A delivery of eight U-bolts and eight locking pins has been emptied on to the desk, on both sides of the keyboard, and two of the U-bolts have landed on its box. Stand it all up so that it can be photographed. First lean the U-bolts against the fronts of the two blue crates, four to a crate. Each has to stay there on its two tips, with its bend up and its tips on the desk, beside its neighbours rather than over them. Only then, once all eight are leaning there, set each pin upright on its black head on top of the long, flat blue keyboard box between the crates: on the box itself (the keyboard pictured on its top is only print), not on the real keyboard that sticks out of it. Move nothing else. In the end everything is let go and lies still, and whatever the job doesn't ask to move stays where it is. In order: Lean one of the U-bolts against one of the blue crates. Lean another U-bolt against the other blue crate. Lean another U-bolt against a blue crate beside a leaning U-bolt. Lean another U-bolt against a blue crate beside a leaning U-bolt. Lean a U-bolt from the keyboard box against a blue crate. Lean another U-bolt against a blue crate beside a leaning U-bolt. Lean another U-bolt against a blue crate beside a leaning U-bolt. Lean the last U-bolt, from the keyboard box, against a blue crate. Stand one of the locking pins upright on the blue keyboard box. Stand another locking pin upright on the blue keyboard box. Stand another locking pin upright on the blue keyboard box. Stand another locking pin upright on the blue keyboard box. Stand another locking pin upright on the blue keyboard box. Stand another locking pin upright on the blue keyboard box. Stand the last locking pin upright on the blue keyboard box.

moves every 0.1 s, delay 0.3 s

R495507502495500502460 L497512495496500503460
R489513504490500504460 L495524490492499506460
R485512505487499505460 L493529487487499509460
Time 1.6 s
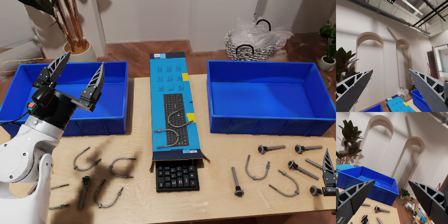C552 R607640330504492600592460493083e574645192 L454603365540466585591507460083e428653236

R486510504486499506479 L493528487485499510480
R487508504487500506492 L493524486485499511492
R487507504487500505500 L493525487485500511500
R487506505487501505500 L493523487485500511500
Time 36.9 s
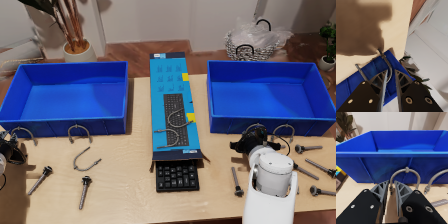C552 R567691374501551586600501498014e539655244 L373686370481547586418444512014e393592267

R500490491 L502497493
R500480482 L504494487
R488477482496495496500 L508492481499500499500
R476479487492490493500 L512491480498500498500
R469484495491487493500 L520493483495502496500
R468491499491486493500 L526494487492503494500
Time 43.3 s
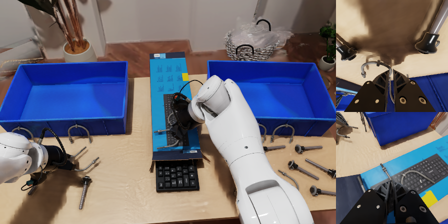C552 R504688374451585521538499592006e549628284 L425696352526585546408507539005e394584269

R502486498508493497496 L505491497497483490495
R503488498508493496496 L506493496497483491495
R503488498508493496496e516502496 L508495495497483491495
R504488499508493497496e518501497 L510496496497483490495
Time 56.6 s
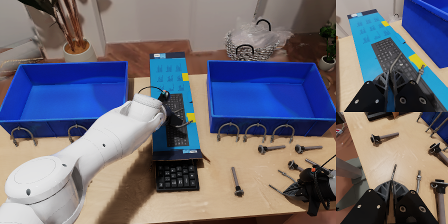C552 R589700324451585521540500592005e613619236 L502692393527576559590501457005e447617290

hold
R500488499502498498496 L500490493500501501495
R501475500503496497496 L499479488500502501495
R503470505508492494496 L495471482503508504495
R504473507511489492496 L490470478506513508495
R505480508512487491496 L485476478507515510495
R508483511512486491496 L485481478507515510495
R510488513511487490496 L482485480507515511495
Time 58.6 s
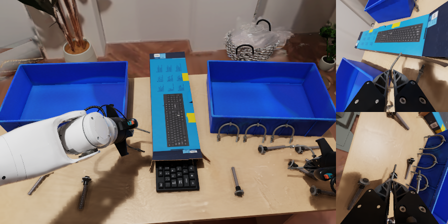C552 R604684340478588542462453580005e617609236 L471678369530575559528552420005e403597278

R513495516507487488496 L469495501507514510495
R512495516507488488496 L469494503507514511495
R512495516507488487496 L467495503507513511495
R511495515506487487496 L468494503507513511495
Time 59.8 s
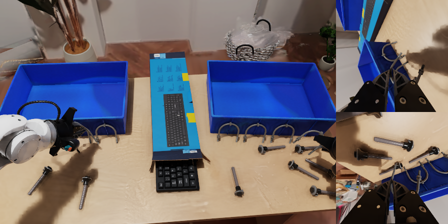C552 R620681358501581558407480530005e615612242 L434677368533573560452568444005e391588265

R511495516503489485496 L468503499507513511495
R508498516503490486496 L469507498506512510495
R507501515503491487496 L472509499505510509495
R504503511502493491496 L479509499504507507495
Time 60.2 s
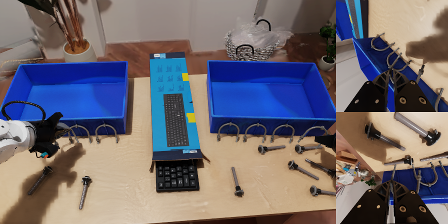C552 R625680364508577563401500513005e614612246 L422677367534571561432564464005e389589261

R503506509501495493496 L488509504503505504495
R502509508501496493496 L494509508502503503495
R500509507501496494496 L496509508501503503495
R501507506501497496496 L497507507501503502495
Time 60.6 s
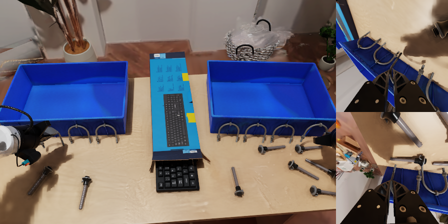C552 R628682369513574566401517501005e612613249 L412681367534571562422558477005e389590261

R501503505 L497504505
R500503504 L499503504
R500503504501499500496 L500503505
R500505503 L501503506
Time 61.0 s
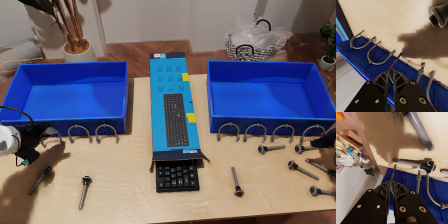C552 R628686371516572567403525496005e610615252 L410684370534571562419556481005e391592265

R501505503 L501503506
R500503504 L501502506
R500501502 L501500504
hold
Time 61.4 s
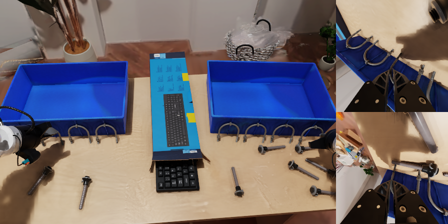C552 R629688372515572568403525495005e609616253 L409686371534571562419555481005e393593267

hold
hold
hold
hold
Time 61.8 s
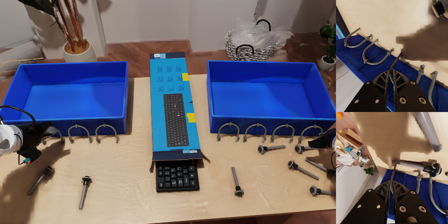C552 R629688373515571568403525496005e609616254 L409686372534571562419555481005e394594268

hold
L501499500
R500500500500500500514 L501499500500500501514
R500500500500500500510 L501499500500500501509
R500500500500500500507 L500499500501500500506
L498498501
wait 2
R498494489500500500509 L495496491
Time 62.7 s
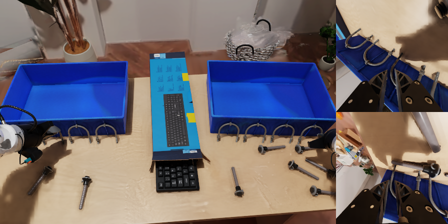C552 R628689373515572568403525495015e609616254 L410686372534571562419555482014e393594268

R495489478500500500509 L490491483
R494489474496494499506 L486490475501503504509
R491492476492488499500 L488491471502507507509
R494494478490485499500 L491494470503510509505
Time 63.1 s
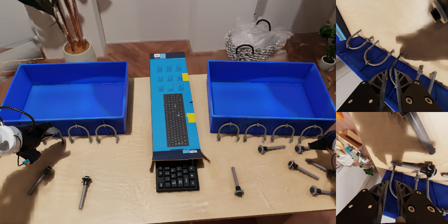C552 R628687370515572568403525496020e610615251 L409686370534571562418555482014e392593265

R495495481491484500500 L493496472504511510500
R496496482492485500500 L495498473504511510500
R498497482492485500500 L495499473504511509500
R497497482493484501500 L495500472503511509500
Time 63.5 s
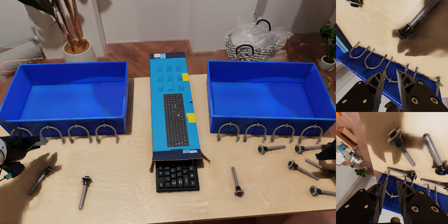C552 R624685360504579561406523476023e615608245 L404683358532573560411545493022e386589255

R498498482494485502500 L495500472503511510500
R498499481494485502500 L496500473504511510500
R497499482495484502500 L496500473504511509500
R498500482496484503500 L496502472503511509500
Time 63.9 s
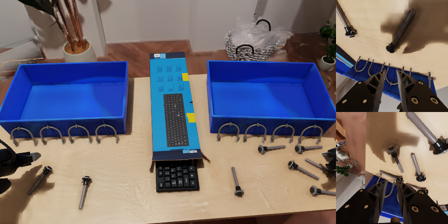C552 R622685352489586551414517453023e617604245 L401684346531575558405531511022e382587245

R498501482496485503500 L496502474503511509500
R499501490498491502500 L499501484502507505500
R498502493499492502500 L499501487501505504500
R497503491498490502500 L499502486502507505500
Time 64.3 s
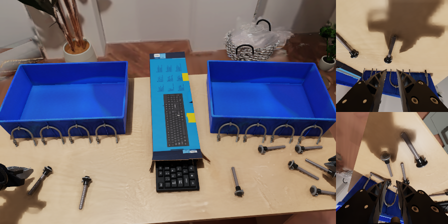C552 R620685344474588540427509432023e617603245 L399685335529577557405515528022e380587235

R498503491498491502500 L498503485502506505500
R498501495499494502500 L498503489501504503500
R499504498499495501500 L500505495501503502500
R499506500500495501500 L501507498500503502500
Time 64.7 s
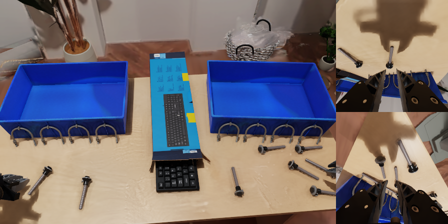C552 R618686339466588533437504423023e616603247 L398686329528578556408507538022e379588229

R498507500500496502500 L501509497500503502500
R499507499499496501500 L501508498500502502500
R498507500499495501500 L500509497500502502500
R498506501500495502500 L500509498500503502500
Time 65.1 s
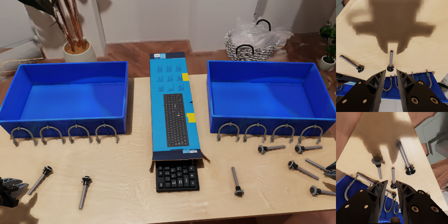C552 R617688338461587529443502418023e615605250 L398688327528578556409503542022e379588228

R500504501 L499507498
L500503499
hold
hold
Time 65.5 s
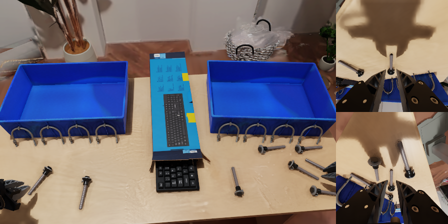C552 R616690338457586526448500415023e612608254 L398690326528579555411500545022e379588230

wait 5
R498507501 L501507504
R497513501 L502513507
R497515501 L503515506
R499511500500501499500 L501511503
R499509500 L501509502
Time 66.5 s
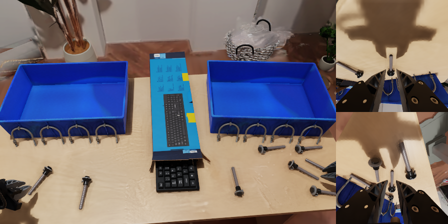C552 R616692339457586526448500414023e611609255 L398692328528578555411500545022e379588233

R498509499 L500509502500501500500
R497509500 L501509502
R499507500499501500500 L500507501
R499507500 L501506501
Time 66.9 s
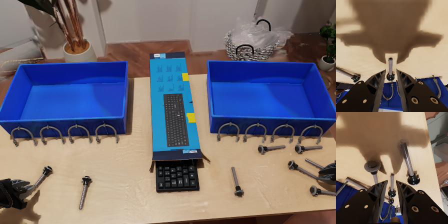C552 R616696339458587527448501415023e610610256 L399696329528579555411500546022e380588239

R499507500 L500506502
R499506500 L500506501
R500505500 L500504500
R500504499500500500477 L500503500500500500477
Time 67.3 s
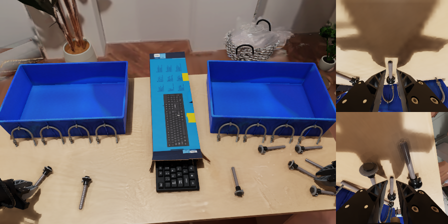C552 R615699339458587526447500415023e609612258 L400699330529579555411500546022e381589242

R500502499500500500477 L500501500500500500477
R501501499500501500489 L499500500500500500490
R501501499500501500493 L499500499500500500492
R501501499500500500493 L499500499500500500492
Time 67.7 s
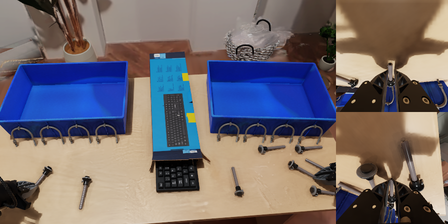C552 R614700339458587526447500415010e608612258 L400700331529578555411500546009e381589244

R500501499500500500493 L500500500500499500492
L500500500
hold
hold
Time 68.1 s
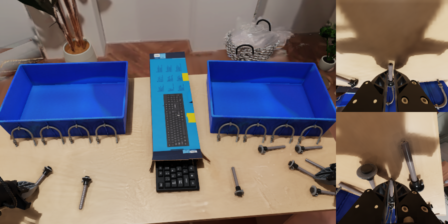C552 R614700339458587527447500415008e608612258 L400700331529578555411500546008e381589244

hold
R500487500499501501493 L500490500
R499474500499502501493 L500479500499499499492
R495460505499508503493 L504465506499495495492
R490454508498514506493 L508457511500491492492
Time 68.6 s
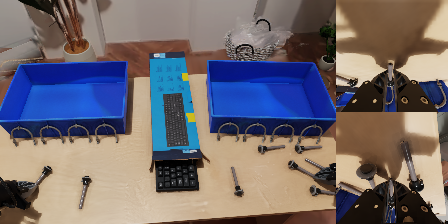C552 R615699339458587526447500415008e609612257 L400700330529579554411500546008e381589242

R489456509498516507493 L511458513500489490492
R490461508497516507493 L512463513499488489492
R489466507496516508493 L512466513498489488492
R489467508497516508493 L511468512498489489492
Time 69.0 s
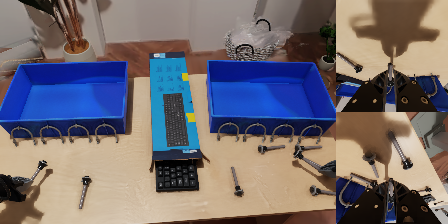C552 R613686340458586529434492425008e614605251 L401689330529579554408509537008e379588234

R489467508497516508493 L510470512497488489492
R490468506496516508493 L512470511497488489492
R489468507496515508493 L513471513498489489492
R488469507496515509493 L515473513498489489492
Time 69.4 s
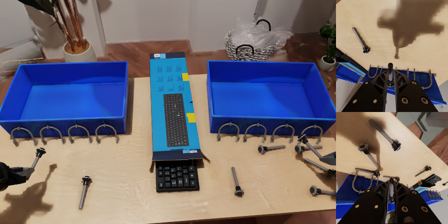C552 R609673342456583534419480445008e617600245 L405677334533577555406526519008e379587229

R485470509496516509493 L516476515497489489492
R484471509496516509493 L519477516496489489492
R480472509496515510493 L520480517496490489492
R480475510496515510493 L522482517497490489492
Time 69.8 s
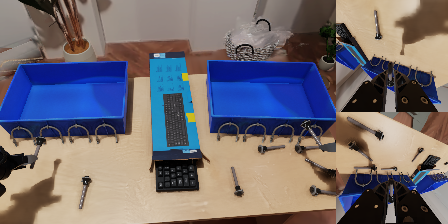C552 R605661345455581539412466468008e619597242 L411667337536575556409542501008e379587229

R477477511496514510493 L522485517496489490492
R476479510495514509493 L523486517496490490492
R474482510495514510493 L524487518496490489492
R473483512495514510493 L523489518495489489492
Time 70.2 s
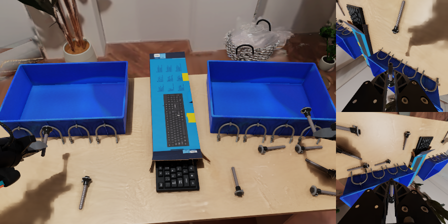C552 R598651349454577544413451493008e620595240 L418661343538573557419556482008e379586233

R473485512495514511493 L523491518495490489492
R470486513496514511493 L523492518495490489492e504502519
R471489512495514511493 L522495518495489489492e505503519
R469489512495513512493 L524496517495489489492
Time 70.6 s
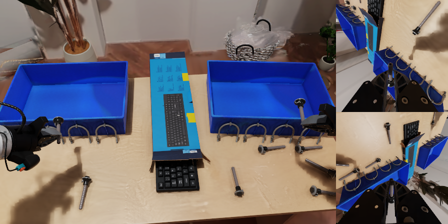C552 R589645353453574548422440516008e620593242 L428656350541571558434567466008e380584240

R470491512495513512493 L523498516494490489492
R469492512495513512493 L524496517494490489492
R469492513495513512493 L523497518494490489492
R469493513495513512493 L524497517494491489492
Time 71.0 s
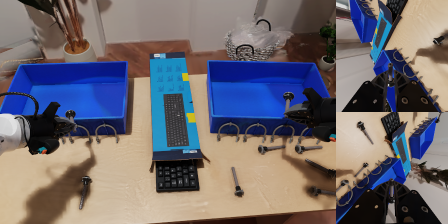C552 R578642358452570553439430537008e619594244 L437654356544568559452573451008e383584248

R469494512495513513493 L523498518494490489492
R468495512494513513493 L523498518494490489492
R469497512494512513493 L524499517494490489492
R468496512495512514493 L524499517494490488492
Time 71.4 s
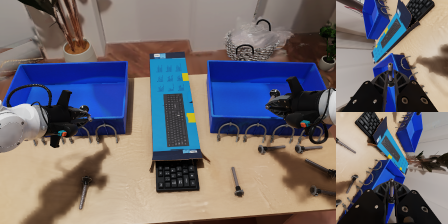C552 R566640363451566557461425554008e617597249 L447653363546566559473574438008e386584256

R470498512495512514493 L525499517493491488492
R469498512494512514493 L524500518493490489492
R470499513494512514493 L524500518493490489492e513513517
R470499514495511514493 L525500516493491488492e513515516
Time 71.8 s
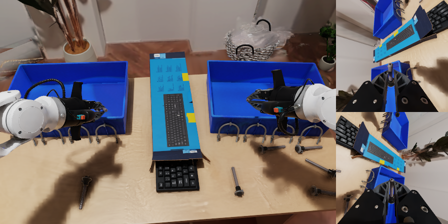C552 R555640368451562561487426565008e614601255 L456653369549564560496570429008e390585264

R472501514494511514493 L524501516493491488492
R473502514494512515493 L524502517493491488492
R473503515494512515493 L524502517493490488492
R474506515494511515493 L524504517493490488492
